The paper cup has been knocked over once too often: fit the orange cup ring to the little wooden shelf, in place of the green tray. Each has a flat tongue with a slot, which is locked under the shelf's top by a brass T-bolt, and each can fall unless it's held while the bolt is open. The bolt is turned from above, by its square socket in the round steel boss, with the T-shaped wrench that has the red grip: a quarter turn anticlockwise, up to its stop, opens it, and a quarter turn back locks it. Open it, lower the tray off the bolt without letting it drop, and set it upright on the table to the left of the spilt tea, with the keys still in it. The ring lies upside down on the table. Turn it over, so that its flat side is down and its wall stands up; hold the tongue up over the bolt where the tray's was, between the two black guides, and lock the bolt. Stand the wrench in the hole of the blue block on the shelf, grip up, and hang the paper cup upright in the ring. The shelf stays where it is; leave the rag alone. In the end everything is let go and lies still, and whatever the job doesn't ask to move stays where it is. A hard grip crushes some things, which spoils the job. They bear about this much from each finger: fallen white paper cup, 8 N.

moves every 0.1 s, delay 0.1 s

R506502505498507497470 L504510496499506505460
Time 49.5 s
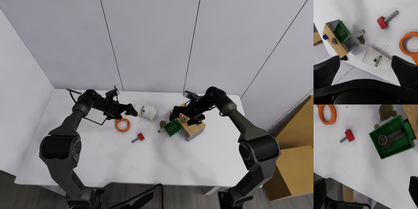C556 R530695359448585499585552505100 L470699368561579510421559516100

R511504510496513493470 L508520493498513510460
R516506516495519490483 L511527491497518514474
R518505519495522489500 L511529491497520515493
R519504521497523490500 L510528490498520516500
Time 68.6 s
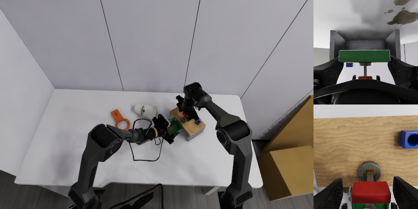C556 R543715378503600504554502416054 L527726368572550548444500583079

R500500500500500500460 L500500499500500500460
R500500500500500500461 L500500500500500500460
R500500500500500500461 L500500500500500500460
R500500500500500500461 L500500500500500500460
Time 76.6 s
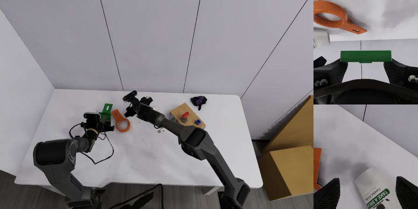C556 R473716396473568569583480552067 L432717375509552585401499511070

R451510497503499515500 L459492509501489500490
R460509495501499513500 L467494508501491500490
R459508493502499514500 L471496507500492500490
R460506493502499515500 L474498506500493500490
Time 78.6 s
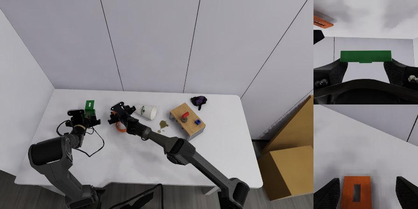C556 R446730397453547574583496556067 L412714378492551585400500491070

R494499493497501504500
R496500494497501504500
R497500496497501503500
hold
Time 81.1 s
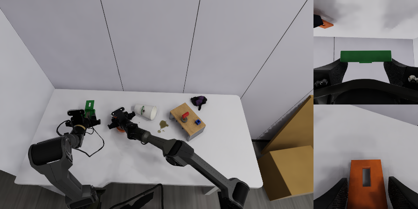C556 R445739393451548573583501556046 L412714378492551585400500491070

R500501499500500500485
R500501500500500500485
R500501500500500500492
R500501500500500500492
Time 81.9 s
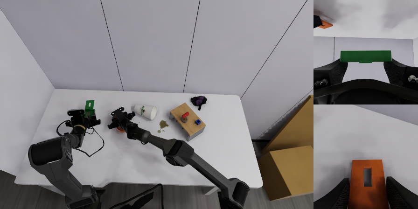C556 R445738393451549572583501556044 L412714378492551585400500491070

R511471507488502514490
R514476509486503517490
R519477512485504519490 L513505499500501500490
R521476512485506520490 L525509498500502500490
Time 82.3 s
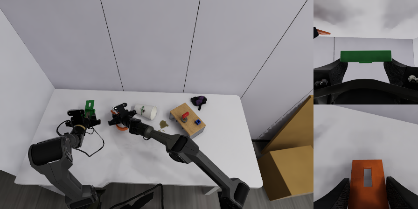C556 R447732392446552566582518554044 L412714378492551585400500491070

R519474510486506520490 L537513497499504500490
R517473509488506519490 L543516494499504500490
R515474508490505517490 L541516494499504500490
R515474507491505516490 L541516494499504500490
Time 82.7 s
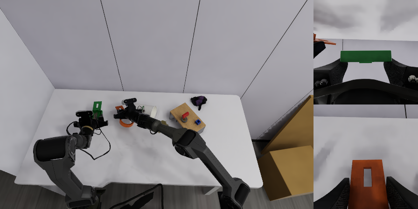C556 R454728395441552562581540544044 L423718378495552585400501494070

R517473507491505516490 L541515494499503500490
R517473507492506516490 L540515494499503500490
R519471508492507517490 L539518493498503501490
R522469509492508518490 L538521494499503501490
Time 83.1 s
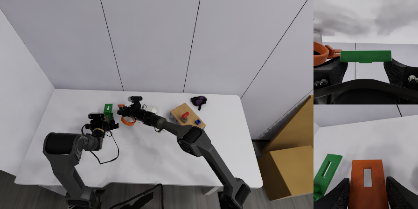C556 R458724396437550559576555536044 L436722377499552585400502498070

R520471509493507517490 L532520494
R524468510493508518490 L528522496
R528466510493509520490 L527523498
R534462510492511522490 L518516499
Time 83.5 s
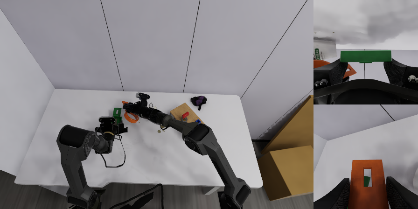C556 R464719397434545560568569524044 L447730376501554584400501500070

R537460512491512524490 L510506501
R539460512492513524490 L503500501
R540460511493513524490 L502498501
R529469508496509517490 L502499500
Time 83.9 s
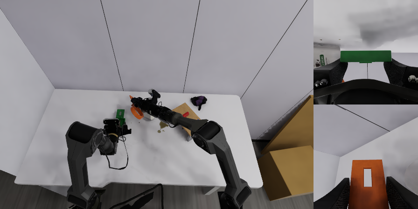C556 R475711400433537564554584507044 L450733376500554584400501500070

R530470508497510516490 L502499500
R534468508497510517490
R530472507498509515490
R533471508498510516490
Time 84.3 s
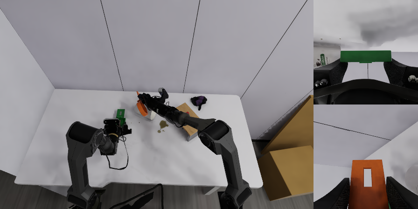C556 R484705401434531569540591498044 L451732376501553585400501500070

R532472507499510515490
R532473506499510514490
R526476506500508512490
R523478505500507510490
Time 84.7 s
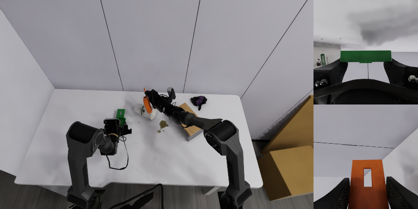C556 R493700402437525574528596491044 L451732376501553585400501500070

R520480504501506509490
R519481503501506508490
R517482503501505507490
R516483503501505507490
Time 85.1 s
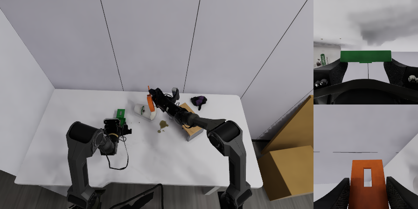C556 R497697403439522577521597489044 L451732376501553585400500500070

R516484504501505506490
R516484504501505506490
R516484504501504506490
R513485503502503505490
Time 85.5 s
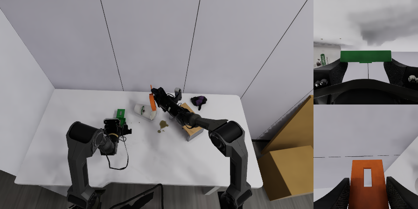C556 R500696403441520578517598487044 L451732376501553585400500500070

R510486503502503504490
R507487502502502503490
R506488502502502503490
R506488502502502503490
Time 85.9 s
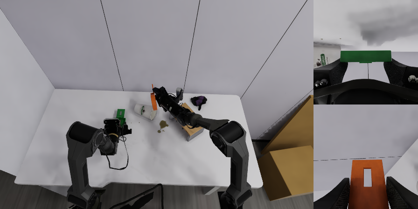C556 R502695403442519579515598487044 L451732376501553585400500500070

R506489502502502503490
R505490502502501502490
R504494502
R502498501
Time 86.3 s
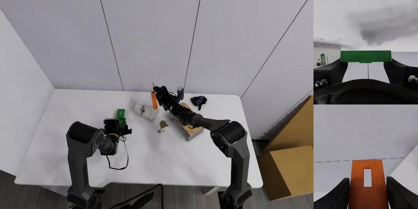C556 R503693404442517580513598489044 L451732376501553585400500500070

hold
hold
hold
L500513500
L500527500499500500490
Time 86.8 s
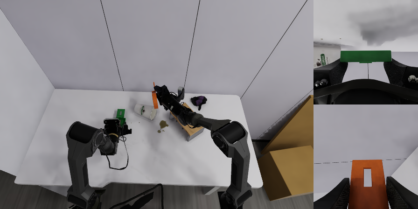C556 R503692404443517580512599489044 L451733376500553585400500500070

L501528500
L502522502
L503510504502501498525
L503504504502501498525
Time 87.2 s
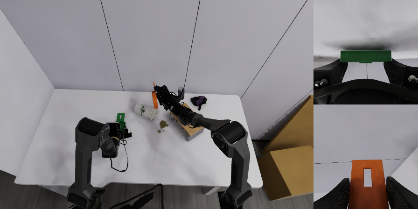C556 R503692404443517580512599489044 L450741375499554584400499500071

L502502502500501498521
L502501502
L502487502
L502473502
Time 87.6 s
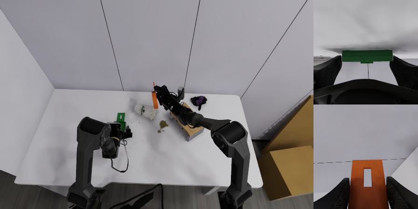C556 R503692404443517580513599489044 L451742375500554584400499501093

L511462497502499491506
L520459490503499485506
L527463485504499479500
L531466483504499476500
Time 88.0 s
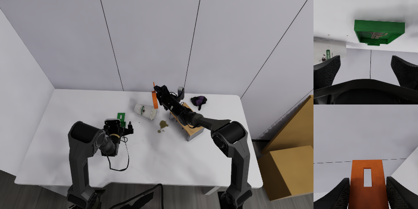C556 R503692404443517580513599489044 L455730375506549587400509501098

L532468484504500474500
L532466485504500474500
L531465486504501474500
L531465486504501474500
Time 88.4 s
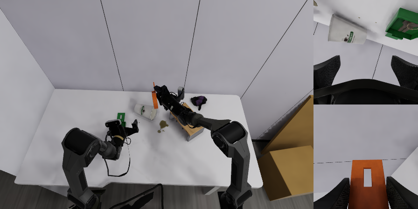C556 R503692404443517580513599489044 L466719371518542589407536502099

L530467487503501474500
L530468488502502473500
L527470490501501473500
L525471491500501473500
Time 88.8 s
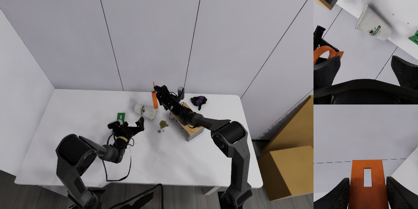C556 R503692404443517580513599489044 L476709368530532590421561505099

L524472493500501474500
L523472496499501473500
L522473500499500473500
L521474502498500473500
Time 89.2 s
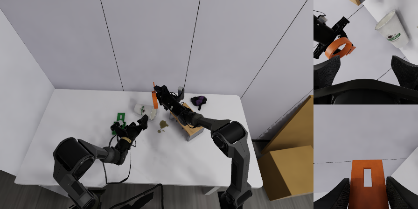C556 R503692404443517580513599489044 L484702365538523589441580504099

L519477504497499473500
L516479506497499473500
L514482509496498474500
L513485511495498474500
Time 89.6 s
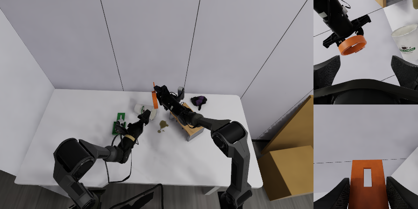C556 R503692404443517580513599489044 L489696367542514590467594501099

L510492508496499483500
L508495508496499485500
L507496508497499486500
L507495509497499485500
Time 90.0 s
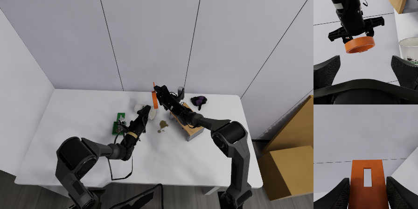C556 R503692404443517580513599489044 L492693370542509590487599496099

L505496507498499489500
L504496506498499490500
L504497507497499490500
L504497508497499488500
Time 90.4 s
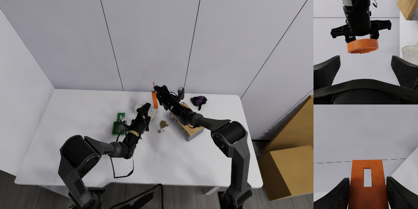C556 R503692404443517580513599489044 L494692372542506590501600493099

L504497509497499488500
L502498506498499492500
L501498504499500496500
L500499503
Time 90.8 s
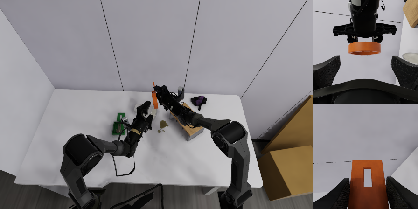C556 R503692404443517580513599489044 L495692374542504591512599490099

L499499502
hold
hold
hold
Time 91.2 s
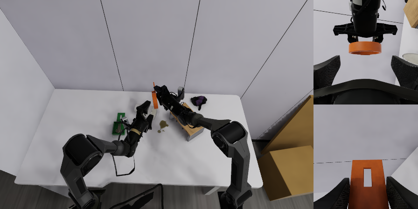C556 R503692404443517580513599489044 L495691374542504591512599490099

hold
hold
hold
hold
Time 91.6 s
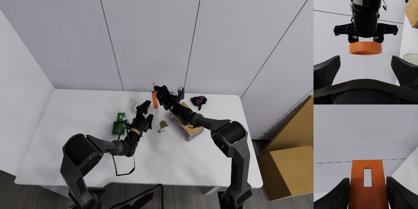C556 R503692404443517580513599489044 L495691374542504591512599490099

L505501512
L511501523
L514501529
L514503528
L511503522
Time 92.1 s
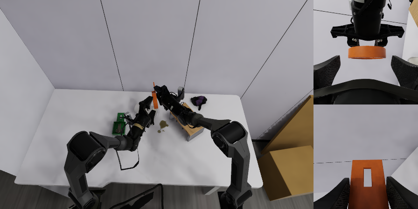C556 R503692404443517580513599489044 L498691381542503591513599490099

L509503518
L505503510
L502503504
L500502501500500501460
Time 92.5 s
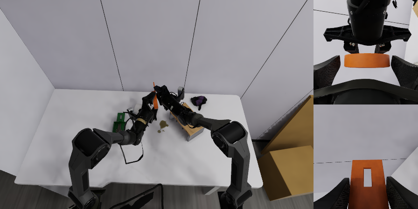C556 R503692404443517580513599489044 L501691387542504591513599490099

L501502500500500501460
L500502500500500501460
L500501500500500500460
L500501500500500500460
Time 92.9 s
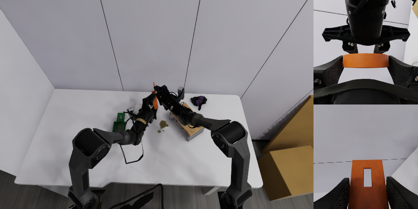C556 R503692404443516580512599489044 L501692387542504591513599490082

L500501500500500500460
R500500500500500500525
R500500500500500500525
R500500500500500500517
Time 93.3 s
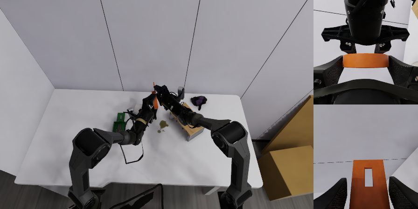C556 R503692404443516580512599489058 L501692387542504590513599489082

L500497500
L500497500
L500497500
L500497500
R509499488 L500497500
R518497476500500499500 L500497500
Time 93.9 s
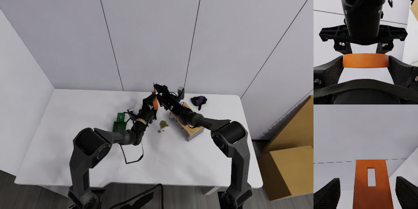C556 R503692404443516580512599489067 L501693387542505590512599489082

R516497479 L500497500
R514502491501500491500 L495506492501502507490
R512507501501500482500 L489515485500503515490
R513514505501500475500 L484523477500505522490
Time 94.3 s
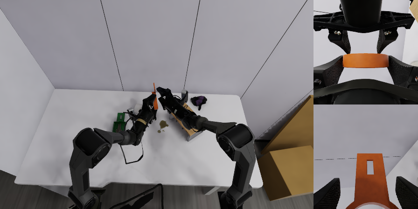C556 R508691398443518580516598489067 L500693386543506590509599489082

R513517508500499472500 L482527474500506525490
R513516509500498473500 L481530473500507526490
R513514509499498473500 L481530473500508526490
R514513506499497473500 L480530472500509525490
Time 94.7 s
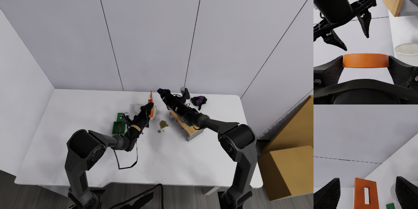C556 R511696400448533579542590491067 L495701378546517587483598490082

R514513504498496473500 L480530472499509525490
R516513503498495474500 L481531473499510525490
R516512502497494474500 L481531473500510525490
R517511500496493474500 L482531474500511525490
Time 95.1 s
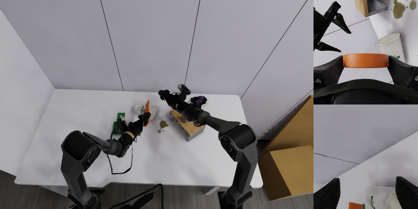C556 R514700401455547576566575493067 L488710370549530582457590492082

R517510498496492474500 L483530474500512524490
R518509496496490474500 L485528476501513524490
R519508494495489475500 L487528476501513523490
R519507492494489476500 L491526478502514522490
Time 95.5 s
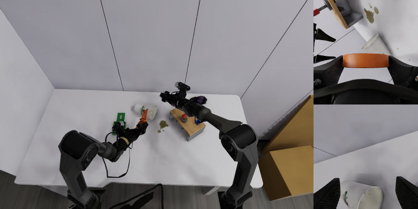C556 R518704401463561570585553499067 L483719363550542576436576501082

R518506490493488477500 L493526480502515521490
R518505488493487478500 L497525483502516520490
R519504487492486478500 L499525484502516519490
R519503486492486480500 L503524486503517519490
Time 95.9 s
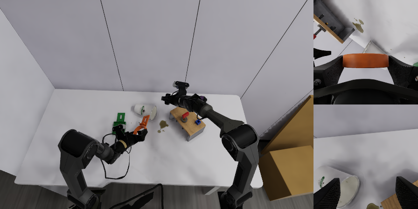C556 R523706398470573561595530509067 L482724358553548570422561516082

R518501485491486481500 L506523488504518518490
R518500483491486482500 L510520491506519517490
R518499481490485483500 L513516494508519516490
R518498479490484483500 L516513498509520514490
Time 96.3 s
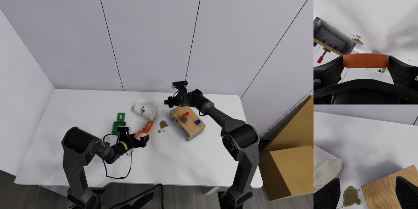C556 R528706394478583551597512523067 L485729355557554562418545536082

R519496478489483484500 L517512499510520513490
R518495476488482485500 L519510501510520513490
R519493475488481485500 L520509501511520512490
R518492473487481486500 L521509503512519512490
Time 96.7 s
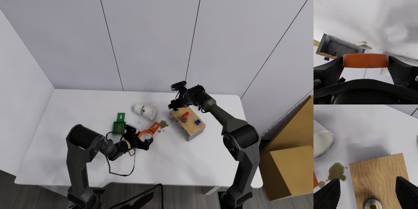C556 R534705388485591538591498541067 L491731356563554556424528558082

R518491472487480487500 L522509502513519511490
R516496474487482490500 L524508503513519511490
R515501476488484492500 L525507503513519510490
R510502483492490495500 L531507506510515508490
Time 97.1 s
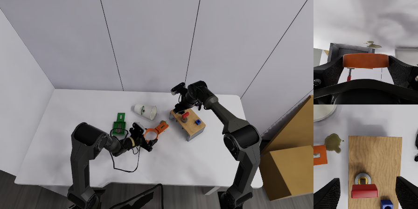C556 R539703381491596525580492560067 L499732358568553551435510576082

R505501489495495498500 L536508509506510506490
R502500493497499499500 L526508506502505504490
R502500494497500500500 L523508507
R502500494497500500500 L521509507
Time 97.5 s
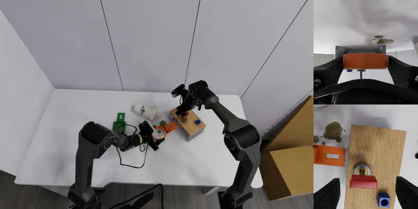C556 R540704379492597521576492565067 L509732361571552546446500584082

R502500494497500500500 L522508508
R501500495 L516507506
R501500497 L513507505
L511507504497498500490
